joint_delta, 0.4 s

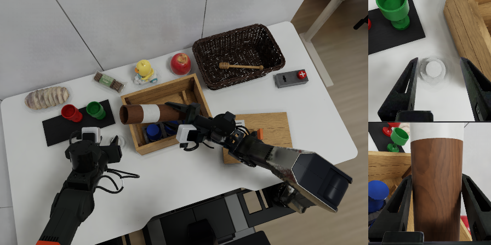R joints 39 106 -47 -49 10 -36, 353 -12 195, 67 73 -13, 64 -48 61, 50. L joints -23 96 -58 8 2 -7, 355 183 122, 69 -25 -68, -29 -96 6, 45. Camera 132 9 855, 26 -9 -96, -31 -95 0

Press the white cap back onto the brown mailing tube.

R500500500500500500458 L554509558456398627501
